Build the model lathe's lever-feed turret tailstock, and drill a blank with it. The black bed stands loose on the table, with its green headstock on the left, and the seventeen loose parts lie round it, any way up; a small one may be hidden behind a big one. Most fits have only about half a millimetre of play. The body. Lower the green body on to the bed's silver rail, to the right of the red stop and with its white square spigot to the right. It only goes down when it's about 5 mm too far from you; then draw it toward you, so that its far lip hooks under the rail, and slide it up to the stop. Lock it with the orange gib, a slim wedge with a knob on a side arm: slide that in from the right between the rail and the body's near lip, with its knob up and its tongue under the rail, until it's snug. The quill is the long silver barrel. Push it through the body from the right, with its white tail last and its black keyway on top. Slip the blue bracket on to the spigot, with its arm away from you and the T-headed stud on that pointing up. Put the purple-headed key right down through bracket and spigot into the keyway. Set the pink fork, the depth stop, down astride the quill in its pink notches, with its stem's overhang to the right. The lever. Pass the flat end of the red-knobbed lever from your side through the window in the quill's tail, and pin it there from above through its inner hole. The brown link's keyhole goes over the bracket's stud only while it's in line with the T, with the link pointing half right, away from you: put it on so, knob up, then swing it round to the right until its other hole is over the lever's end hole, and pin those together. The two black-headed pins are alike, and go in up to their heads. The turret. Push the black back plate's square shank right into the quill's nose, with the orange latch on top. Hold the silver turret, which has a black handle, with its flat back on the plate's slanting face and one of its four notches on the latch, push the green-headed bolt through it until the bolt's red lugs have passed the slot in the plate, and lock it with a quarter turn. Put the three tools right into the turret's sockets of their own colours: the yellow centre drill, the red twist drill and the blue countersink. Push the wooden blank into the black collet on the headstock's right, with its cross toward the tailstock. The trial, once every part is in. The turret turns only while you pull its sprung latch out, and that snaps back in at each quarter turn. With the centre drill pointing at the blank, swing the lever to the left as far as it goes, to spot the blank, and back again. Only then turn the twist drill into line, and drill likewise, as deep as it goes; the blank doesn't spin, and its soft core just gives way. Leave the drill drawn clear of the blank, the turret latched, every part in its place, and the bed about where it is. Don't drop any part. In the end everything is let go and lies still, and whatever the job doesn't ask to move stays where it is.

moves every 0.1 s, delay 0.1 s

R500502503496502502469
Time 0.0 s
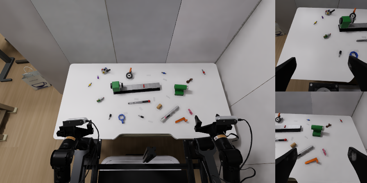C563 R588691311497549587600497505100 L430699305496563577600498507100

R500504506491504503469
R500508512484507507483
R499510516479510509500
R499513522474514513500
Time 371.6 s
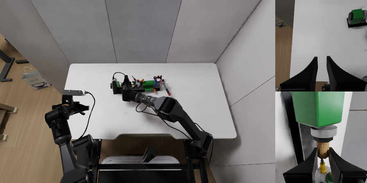C563 R484741384494572569494431572022 L422693327492583555600509501017

L522503552485537502500
L527504557488537503513
L530505561490537504513
L533507563493535505508
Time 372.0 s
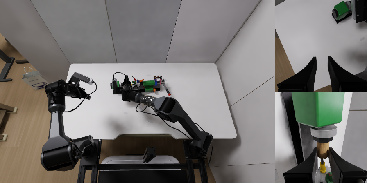C563 R484741384494572569494431572022 L428694347509592537589509456024

L534506564496534505500
L535507564499532506500
L534507563500530507500
L536508562502527507500
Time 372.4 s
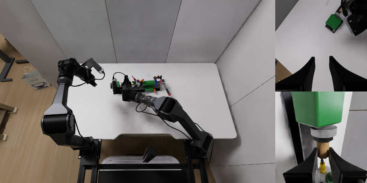C563 R484741384494572569494431572022 L439696370516594529566512426027

L537509560504526507500
L537510550504521506500
L537511540504516504500
L533511524501509503500
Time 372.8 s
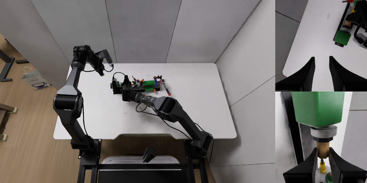C563 R484741384494572569494431572022 L449698389517594530544519412027

L530510513500505501500
L523508506
L517506504
L510503503
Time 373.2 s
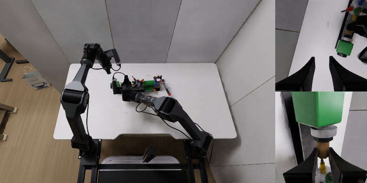C563 R484741384494572569494431572022 L460702395518594529535521409027

L505501502
L502501502
L501501502
L501501502
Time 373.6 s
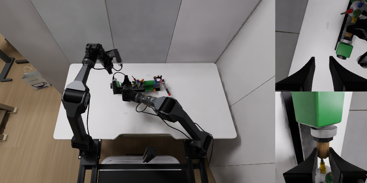C563 R484741384494572569494431572022 L461703396518594529536521409027

L501501502
hold
hold
hold
hold
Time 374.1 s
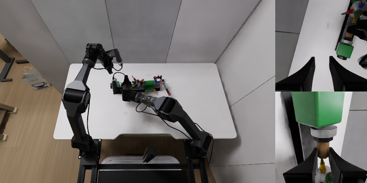C563 R484741384494572569494431572022 L461703396518594529536521409027

R499500499
R498499499
R497499499
R498500499
R500502499
R501503498
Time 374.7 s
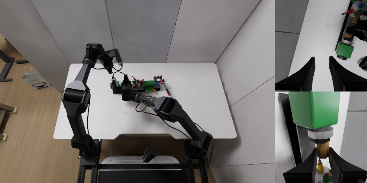C563 R483740385494572569494430571022 L461703396518594529536521409027

R501503498
R501503498
R500502498
R500502498
R500501498
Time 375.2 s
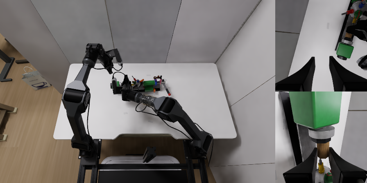C563 R484741385495572569494431572022 L461703396518594529536521409027

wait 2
R498500498
R497500497
R497500497
R497500497
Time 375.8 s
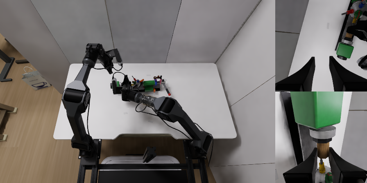C563 R483741384495572569494431572021 L461703396518594529536521409027

R497500498
R498500499
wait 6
R498499500
R498499500
R498499500
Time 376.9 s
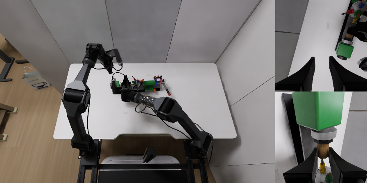C563 R483741384495572569494431572021 L461703396518594529536521409027

R498499500
hold
hold
hold
